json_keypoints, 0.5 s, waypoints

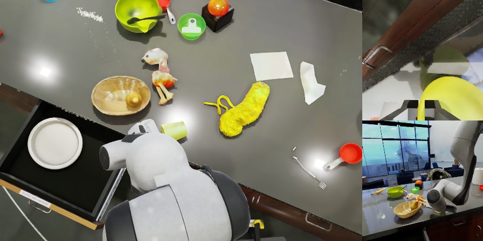R 381 7 37, 28 -65 -70, 92 38 2, 6. Camera 146 -22 1004, 31 -2 -95, -8 -100 0
{"arm": {"points": [347.3, 85.1, 121.2, 368.9, 1.8, 36.6, 393.3, 11.8, 37.0]}}

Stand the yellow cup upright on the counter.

{"arm": {"points": [346.1, 85.7, 176.2, 370.3, 3.5, 91.6, 388.8, 11.1, 91.9]}}
